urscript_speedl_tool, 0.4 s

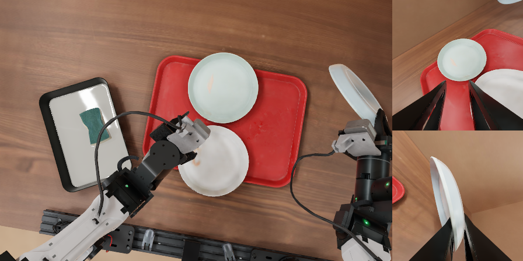R 374 645 69, 24 24 94, 59 -80 6, 14. L -13 736 64, 48 55 68, 70 23 -68, 39. Camera 842, 0 100 6, 100 0 0

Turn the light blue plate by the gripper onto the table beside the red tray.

speedl(in_tool([-0.122, 0.010, 0.039, -0.21, -0.01, -0.99]), a=5) # right
rq_move(255) # right
speedl(in_tool([-0.020, -0.050, 0.011, 0.01, -0.63, -1.58]), a=5) # left
rq_move(149) # left
